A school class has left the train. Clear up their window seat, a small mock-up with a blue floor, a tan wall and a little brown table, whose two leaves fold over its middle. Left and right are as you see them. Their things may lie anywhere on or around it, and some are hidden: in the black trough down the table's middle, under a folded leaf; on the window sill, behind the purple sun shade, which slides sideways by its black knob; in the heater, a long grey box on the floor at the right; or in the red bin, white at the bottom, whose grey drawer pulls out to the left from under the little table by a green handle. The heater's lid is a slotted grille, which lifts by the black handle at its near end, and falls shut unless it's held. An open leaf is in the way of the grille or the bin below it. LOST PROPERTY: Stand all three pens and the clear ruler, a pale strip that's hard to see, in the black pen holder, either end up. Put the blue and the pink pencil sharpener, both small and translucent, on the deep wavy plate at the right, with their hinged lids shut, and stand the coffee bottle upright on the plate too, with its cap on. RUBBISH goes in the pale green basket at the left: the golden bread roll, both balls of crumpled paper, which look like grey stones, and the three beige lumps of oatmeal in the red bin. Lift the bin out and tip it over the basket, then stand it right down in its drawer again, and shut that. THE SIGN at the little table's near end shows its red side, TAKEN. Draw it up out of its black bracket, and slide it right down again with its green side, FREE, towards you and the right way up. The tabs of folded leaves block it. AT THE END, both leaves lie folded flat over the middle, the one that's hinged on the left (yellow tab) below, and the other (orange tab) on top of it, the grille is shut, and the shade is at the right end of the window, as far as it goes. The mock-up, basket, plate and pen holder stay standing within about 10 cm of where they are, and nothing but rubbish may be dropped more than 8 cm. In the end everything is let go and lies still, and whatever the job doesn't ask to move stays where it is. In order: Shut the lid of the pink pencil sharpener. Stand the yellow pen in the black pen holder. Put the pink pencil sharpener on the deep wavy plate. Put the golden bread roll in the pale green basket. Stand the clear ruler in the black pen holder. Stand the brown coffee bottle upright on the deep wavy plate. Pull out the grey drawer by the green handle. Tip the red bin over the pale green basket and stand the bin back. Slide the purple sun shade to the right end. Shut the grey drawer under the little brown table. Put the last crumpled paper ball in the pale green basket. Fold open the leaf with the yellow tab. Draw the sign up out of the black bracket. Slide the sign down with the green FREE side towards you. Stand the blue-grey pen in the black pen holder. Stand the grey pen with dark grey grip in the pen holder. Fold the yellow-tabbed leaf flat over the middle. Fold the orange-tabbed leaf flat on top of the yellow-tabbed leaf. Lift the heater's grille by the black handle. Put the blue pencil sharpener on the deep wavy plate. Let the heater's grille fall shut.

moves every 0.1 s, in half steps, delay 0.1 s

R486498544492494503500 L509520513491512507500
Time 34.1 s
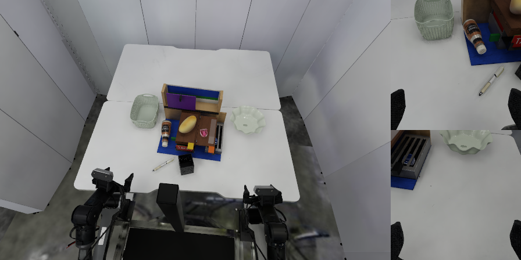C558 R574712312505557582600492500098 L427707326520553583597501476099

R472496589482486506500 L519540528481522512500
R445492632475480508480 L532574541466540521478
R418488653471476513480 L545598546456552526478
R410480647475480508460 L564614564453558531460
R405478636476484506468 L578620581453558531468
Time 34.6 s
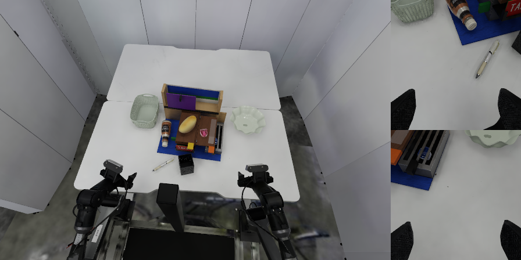C558 R565713331492572569599499512073 L432719332528572564589505455072

R401484636478490502460 L588620582459554532470
R399490642478492498470 L584620576463548532485
R396494649480496498462 L578610561466544527493
R396496649482498496475 L574596555472540523500
R394504645482498496491 L558568541481528514500
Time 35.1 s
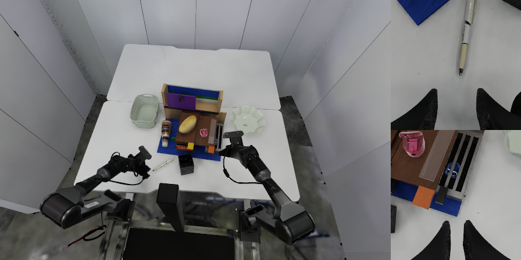C558 R544712360487584553598503519005 L447745346524594525566503425035

R395504639481500494500 L543548526487518509500
R402506628481500494500 L525524514494510503500
R409508617483502496500 L515510507
R434508585488502497500 L510502503
R453506557490502497500 L508500503
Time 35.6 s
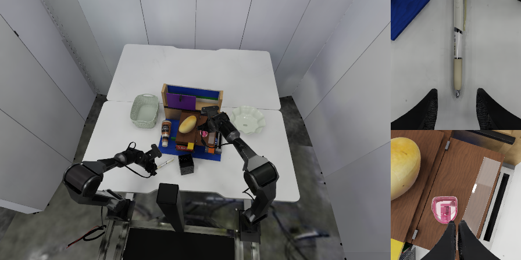C558 R523714389490590542598501520000 L453753350521597515558500418035

R474504525494500499500 L506500503
R487500507 L506500501
R494498501 L506500501
R496496500 L504500500
R496498500
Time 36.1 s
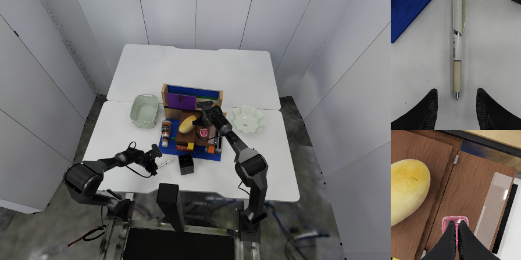C558 R519715394491591540598501519000 L454753350522596515557500418035

hold
hold
hold
hold
hold
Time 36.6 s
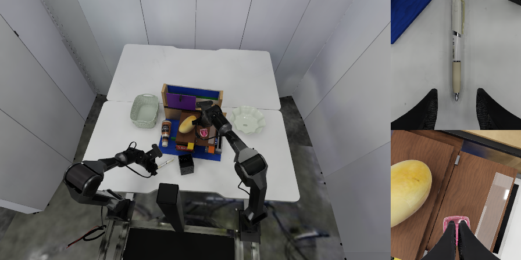C558 R519715394491592539598501519000 L454753350522596515557500418035

hold
R500514498496500498500 L504514502
R500528496494500497500 L508526503
R499544494492500497500 L513544507
R501554490489500495500 L513558505
R503554488492500497500 L508558503
R501546488 L506554499
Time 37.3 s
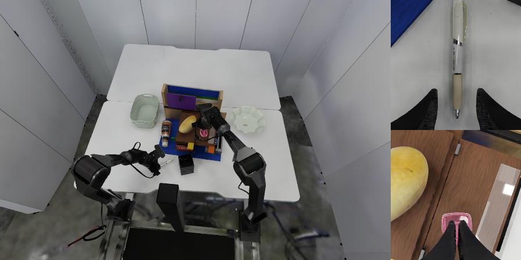C558 R519721393493594534598500520000 L457760352522596516557500418035

R501538488 L502538498
R501534488 L499526494
R501524490 L495516492
R499514494 L495510488
R500506498 L493508489496500502465
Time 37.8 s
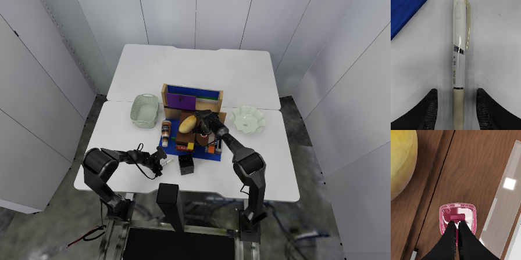C558 R519730390494595532598500520000 L458765353523596517558501418035

R500506498 L493506489496500502465
R502506498 L493506489496500502480
R502504498 L493506489496500502491
R502504498 L493506489496500502491
R502504498 L493506489496500502491
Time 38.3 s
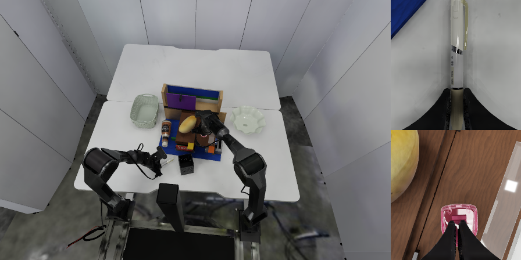C558 R519730390493594533598501519000 L458766353523596517558501418010

R502490498 L493506491
R502476500 L493504491
R502466500500500498540 L495484492
R502458502502498500540 L497464494
R502466502502498500540 L498436496
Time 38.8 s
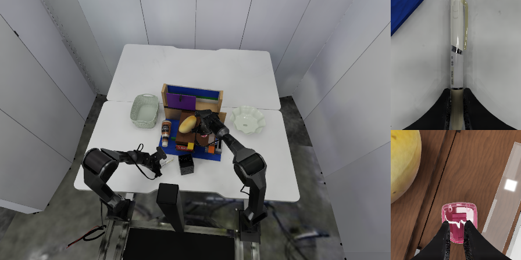C558 R519728389493594533598500519020 L457765352522596516558500419010

R502476502502498500526 L502414504
R502482502502500500513 L509418513
R502484502 L512432517506500497491
R502486502 L512456517506500495491
R502486502 L512470517508500495491
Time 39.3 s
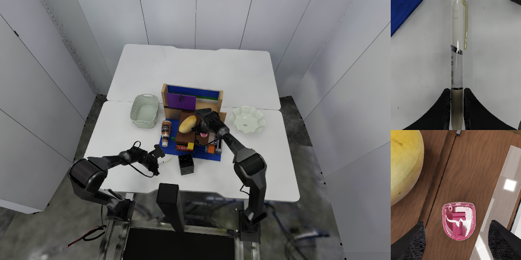C558 R519726389494594533598500519056 L456755349519597512558499418010

R502488502 L514478517508500495491
R502490502 L514480519508500495491
R502494502 L514480519508500495491
L514480519508502495491
L512484515506500495491
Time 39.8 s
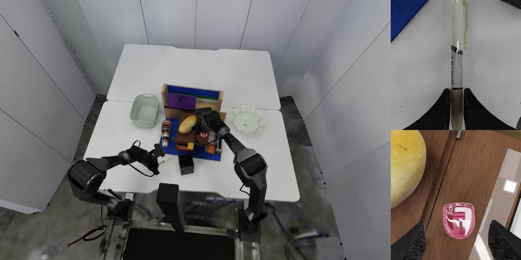C558 R519724390493594533598500519056 L456753350520597513558499418010

L507490509
L504494504
L502496502
hold
hold
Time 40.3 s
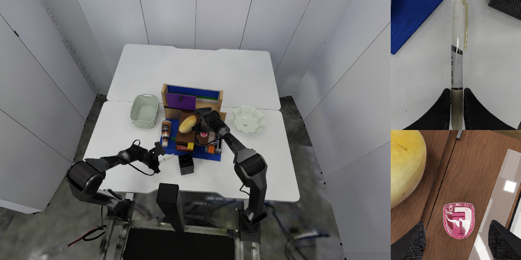C558 R519724390493594533598500519056 L457751352521597515558500418010

hold
R502516504500500500494 L507484485489488493491
R503530506500498500494 L513466471478474484491
R501548510 L526444457463454473491
R501562512 L531430447451440469491
R501558512 L539424450442430465491
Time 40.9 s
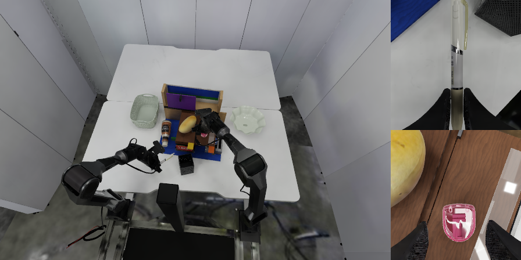C558 R519727390493594534598500520051 L461745347528596508568485428010

R501548510 L546422455440428464491
R501532506 L553424467436430466491
R500522504 L556424476436430466491
R500520504 L559426482435432468491
R502520502 L561428486433434468491
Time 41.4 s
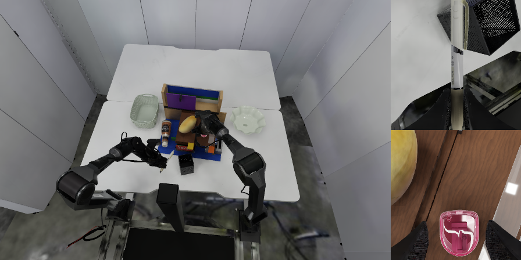C558 R519731391492594534598501521051 L471729340551585489583448480010

R502518502498502500460 L564428492429436469491
R502518502498502500460 L564430494427436471491
R502516502498502500463 L562436498423440473491
R502514500498500498466 L560442500419442476491
R502512500498500498466 L558450500415446476491
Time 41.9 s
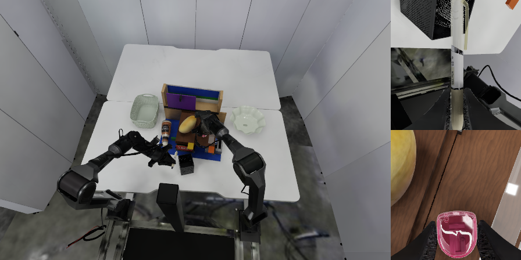C558 R518732391492594534598501521035 L484714339574565482565437542010

R502512500498500498466 L559456502413448478491
R502492498 L553476505418456480491
R502472498 L547496507420462484491
R502444498 L531538513439472488491
R504416496 L520570516453482493491
